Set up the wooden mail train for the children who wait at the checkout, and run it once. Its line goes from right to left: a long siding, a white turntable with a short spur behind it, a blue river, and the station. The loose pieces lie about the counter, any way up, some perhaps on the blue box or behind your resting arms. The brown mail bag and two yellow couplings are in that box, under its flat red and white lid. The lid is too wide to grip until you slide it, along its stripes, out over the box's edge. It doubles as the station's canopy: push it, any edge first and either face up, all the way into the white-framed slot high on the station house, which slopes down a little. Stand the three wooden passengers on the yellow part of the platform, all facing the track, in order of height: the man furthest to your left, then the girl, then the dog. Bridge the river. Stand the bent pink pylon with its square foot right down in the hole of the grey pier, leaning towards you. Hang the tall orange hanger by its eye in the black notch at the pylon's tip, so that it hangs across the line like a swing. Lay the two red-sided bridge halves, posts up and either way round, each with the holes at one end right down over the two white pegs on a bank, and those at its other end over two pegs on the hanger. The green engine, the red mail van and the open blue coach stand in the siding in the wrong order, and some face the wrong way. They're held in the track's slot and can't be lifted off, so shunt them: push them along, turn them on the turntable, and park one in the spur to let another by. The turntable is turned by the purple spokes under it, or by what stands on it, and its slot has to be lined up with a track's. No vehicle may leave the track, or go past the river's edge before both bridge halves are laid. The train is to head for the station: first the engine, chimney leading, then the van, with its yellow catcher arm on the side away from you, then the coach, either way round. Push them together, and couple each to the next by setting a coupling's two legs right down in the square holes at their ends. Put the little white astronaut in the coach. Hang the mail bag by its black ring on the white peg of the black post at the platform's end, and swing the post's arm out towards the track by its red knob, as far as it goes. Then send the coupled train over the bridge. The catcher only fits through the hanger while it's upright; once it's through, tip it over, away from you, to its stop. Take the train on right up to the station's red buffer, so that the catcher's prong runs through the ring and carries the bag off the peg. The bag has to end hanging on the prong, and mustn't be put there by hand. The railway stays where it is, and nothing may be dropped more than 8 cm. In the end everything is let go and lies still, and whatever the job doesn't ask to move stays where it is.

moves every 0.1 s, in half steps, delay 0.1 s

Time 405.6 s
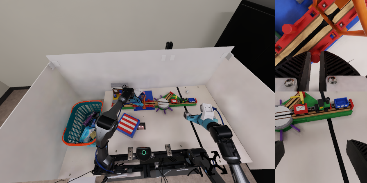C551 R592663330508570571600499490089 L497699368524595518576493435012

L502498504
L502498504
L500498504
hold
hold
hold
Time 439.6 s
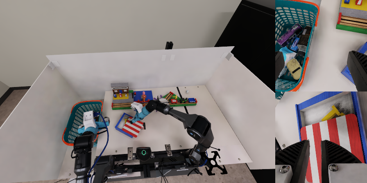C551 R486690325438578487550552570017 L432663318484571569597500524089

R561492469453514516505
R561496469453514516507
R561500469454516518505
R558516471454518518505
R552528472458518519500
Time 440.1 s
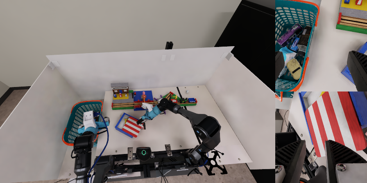C551 R501690321427563473551577540028 L432663318484571569597500524089

R534524479471512516500
R521528484479510512500
R513530489483510511500
R511536489485510509500
R509534491487508507500
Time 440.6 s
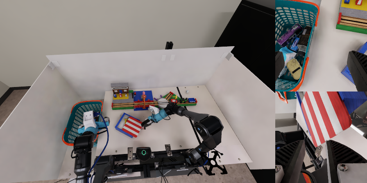C551 R506694319420553471548584525029 L432663318484571569597500524089

R507530492490506505500
R506526494490506503500
R506526494490506503500
R506526494490506503500
R506526494492506503500
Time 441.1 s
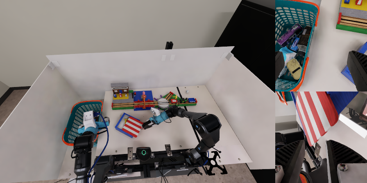C551 R508699318418550472546587518029 L432663318484571569597500524089

R506522494492506503500
R504516494494504504500
R502512496494504502500
R500510496
R500510496
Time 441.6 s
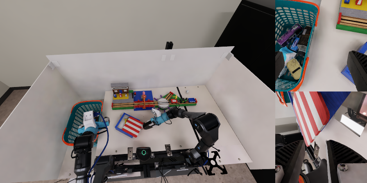C551 R509701318417548473545588516029 L432663318484571569597500524089

R500510494
R500510494
R500508496
R500504498
hold
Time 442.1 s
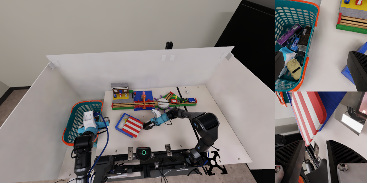C551 R509702317416548473545588514029 L432663318484571569597500524089

hold
hold
R481510492500498502500
R461520487500498504500
R451520484
R449514484
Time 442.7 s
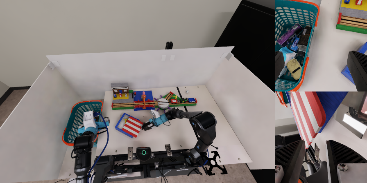C551 R504704316416546472544589513029 L432663318484571569597500524089

R453508486
R453502488
R464480495504500502495
R476458500504500502495
R482442501504502502490
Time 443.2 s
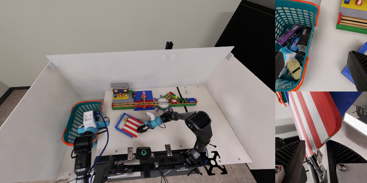C551 R497704313416546472544589512025 L432663318483571569597500524089

R482434499504500502493
R480434496504498500489
R478436494504498500492
R484454495504498500485
R490474497504498500488
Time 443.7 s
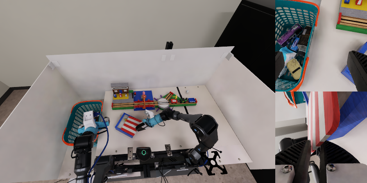C551 R494693312415545473543589512006 L432663318483571569597500524089

R494486500504498500495
R496492498
R496490498
R496476498
R496460498
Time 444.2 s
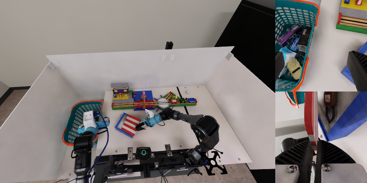C551 R494692312415546473544589512005 L432663318483571569597500524089

R496450498
R498446500
R498460498
R500474496
R500486494
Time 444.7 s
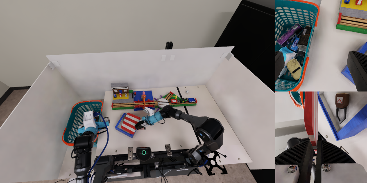C551 R493686313415547474545589513005 L432663318483571569597500524089

R500488494
R498488496
R498488496
R498490496
R500494498
hold
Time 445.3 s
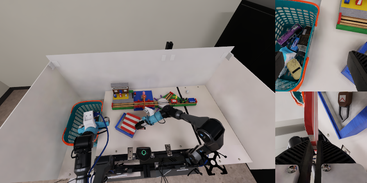C551 R493685312415546473544589514005 L432663318483571569597500524089

hold
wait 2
R480470530502516504496
R459440559506530506496
R443418582503544510496
R438410593501550512496
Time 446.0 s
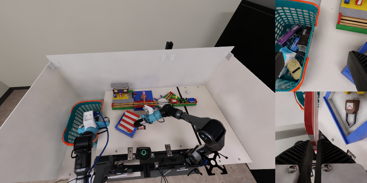C551 R488677318412544483542590512005 L432663318483571569597500524089

R440414598495552514496
R440418598491552515496
R445436592487550511496
R449454588485546507496
R462480573486538503496
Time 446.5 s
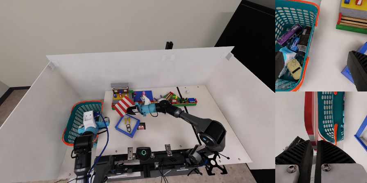C551 R476659335407535510535594496005 L432663318483571569597500524089

R462500573488540497496
R458512577489544493496
R453526583491550493496
R457536589494554494496
R459544587500554500496
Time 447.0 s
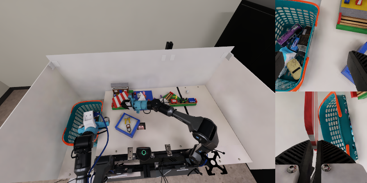C551 R466661348414539532533592478005 L432663318483571569597500524089

R461546587504552506496
R473534566505538508496
R475528564503536510496
R488514545505522512496
R486514547509520519496
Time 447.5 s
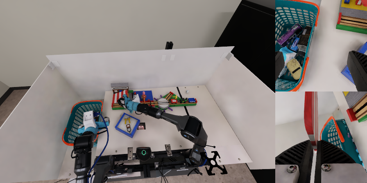C551 R459669360423537552525592471005 L432663318483571569597500524089

R484516547510518521496
R481512541511514519496
R479512534511510519496
R480504528509506519496
R482494529510506521496
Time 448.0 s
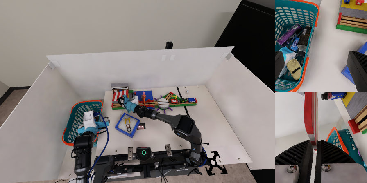C551 R457675366425531559515594470005 L432663318483571569597500524089

R484488527511504519496
R488488525511504517496
R488488523509504517496
R490488523509504517496
R492488525509504515496
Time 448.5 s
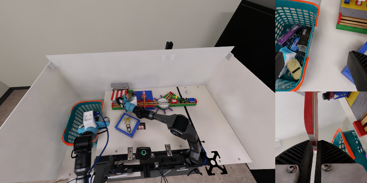C551 R453677369424524560507595470005 L432663318483571569597500524089

R494488522509504513496
R497486518509504511496
R499482512509502509496
R499480510509502507496
R499480510509502507496
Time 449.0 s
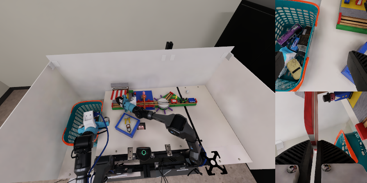C551 R453678370424522561504596471005 L432663318483571569597500524089

R499482510509502507496
R499484508508502505496
R500492504
R500496502
hold
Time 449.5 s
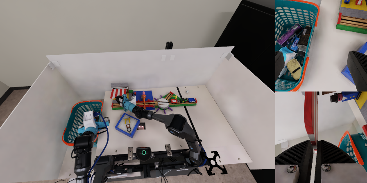C551 R453675371424518563501597475005 L432663318483571569597500524089

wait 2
R502504506
R501508510
R503508512
R503508512
R501506512
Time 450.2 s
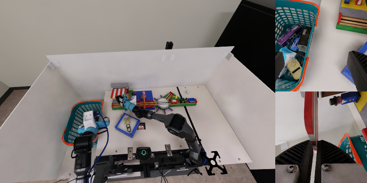C551 R453677373424518563502597475005 L432663318483571569597500524089

R499502512
R499502510
R500502506
hold
hold
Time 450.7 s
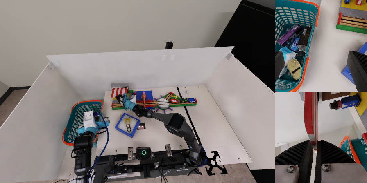C551 R453677375424517563501597475005 L432663318483571569597500524089

hold
hold
hold
R498502500
R498502502
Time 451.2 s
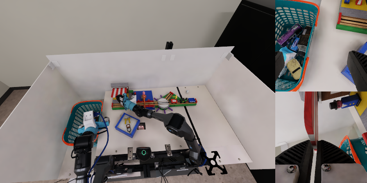C551 R453677375424517563501597475005 L432663318483571569597500524090

R498504504
R498504504
R498506504
R498506504
R500508504
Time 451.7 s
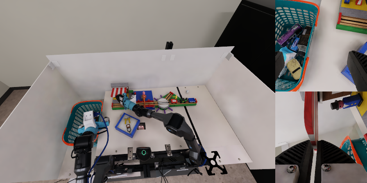C551 R452677376424517563501597475005 L432663318483571569597500524090

R502508506
R502506506
R502504506
R502504506
R502502506
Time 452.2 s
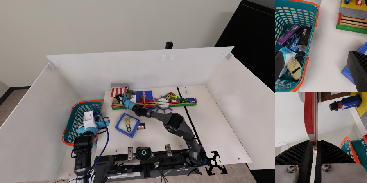C551 R452678377424517563501597475005 L432663318483571569597500524090

R502504506
R502502504
hold
hold
hold
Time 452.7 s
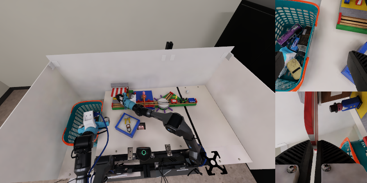C551 R452678378424517563501597475005 L432663318483571569597500524090

R500502504
R500502506
R499504508
R499504508
R499504508
R499504508
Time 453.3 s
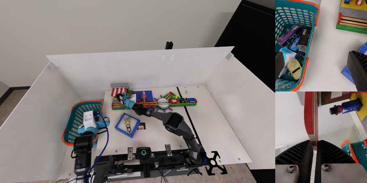C551 R452678379424517563501597475005 L432663318483571569597500524090

R499504508
R499504510
R499504508
R499504508
R500504504
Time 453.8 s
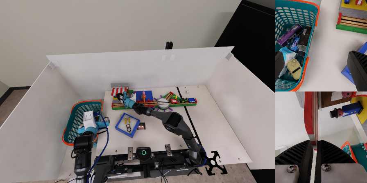C551 R452679381424517563501597475005 L432663318483571569597500524090

hold
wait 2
R500502502
R500502506
R499504510
R499504510
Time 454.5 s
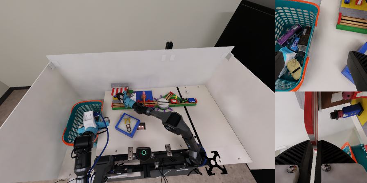C551 R452679382424517563501597475005 L432663318483571569597500524090

R499504510
R499504508
R499504508498500498496
R499504510
R500504506
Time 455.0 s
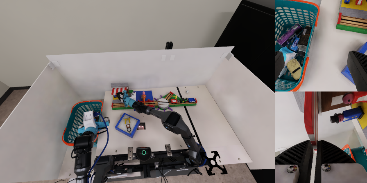C551 R452680384424518563502597474005 L432663318483571569597500524090

R500504504
hold
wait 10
R502504502500500500519
R502502502500500500519
R502504502500500500513
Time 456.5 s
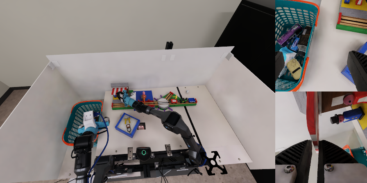C551 R452680385424518563502597474015 L432663318483571569597500524090

R500504500
R500504498
hold
hold
R511500487
R522498476
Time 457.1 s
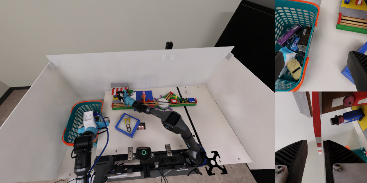C551 R453680385424518563502597474022 L432663318483571569597500524090

R520496477
R520486479
R521482484
R522484482
R519486483
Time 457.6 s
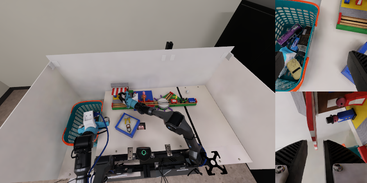C551 R457680381425519563502596474022 L432663318483571569597500524090

R517488485
R515488485
R515488485
R515488485
R509488491
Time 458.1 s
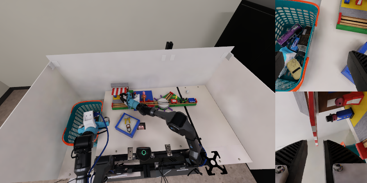C551 R460680379425519563502597474022 L432663318483571569597500524090

R505490492
R502490494
R502492496
R502492496
R502492496
R502492496
R500494498
